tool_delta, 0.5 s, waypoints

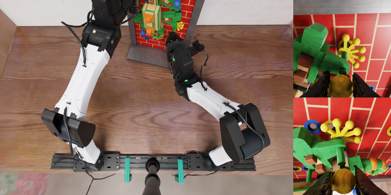R 100 617 486, -9 13 99, 12 99 -11, 23. L -32 399 533, 39 2 92, 4 -100 1, 23. Camera 873, -1 94 34, 100 1 0

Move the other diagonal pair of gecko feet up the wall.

R504489500506503503489 L507504516499503500489
